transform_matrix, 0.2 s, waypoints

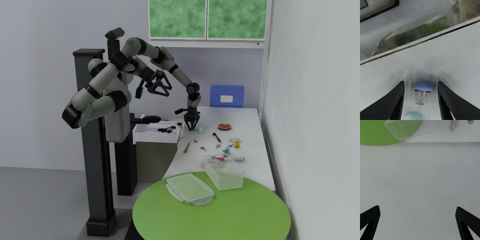R 279 -255 396, 79 1 -62, 1 100 4, 89. L 348 326 5, -1 -1 -100, 37 93 -1, 39. Camera 472 -1758 815, -9 94 -34, 100 9 0
right matrix: -0.617 0.012 0.787 0.279 0.037 0.999 0.013 -0.255 -0.786 0.038 -0.617 0.396; gripper: 0.089
left matrix: -0.930 0.367 -0.008 0.348 0.367 0.930 -0.005 0.326 0.005 -0.008 -1.000 0.005; gripper: 0.039

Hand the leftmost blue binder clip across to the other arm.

left matrix: -0.930 0.367 -0.007 0.348 0.367 0.930 -0.005 0.326 0.005 -0.007 -1.000 0.005; gripper: 0.000
